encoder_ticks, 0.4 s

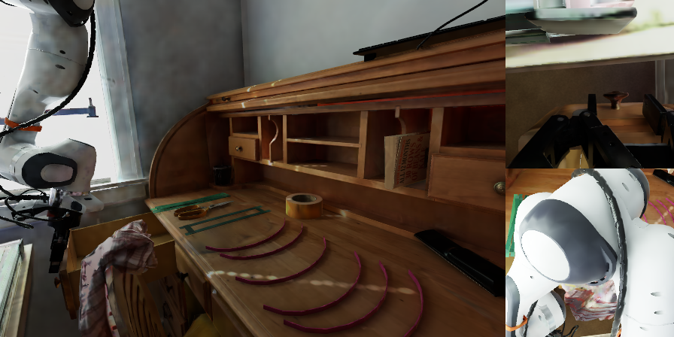R joints 27 36 23 -157 17 179 36, 135 264 -58, -32 2 -95, 9 100 0, 51. Camera 195 -562 316, 60 77 -20, 79 -62 -4
2354,2454,2307,266,2239,4082,2453,51

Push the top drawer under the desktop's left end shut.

2444,2439,2211,283,2231,4125,2450,50
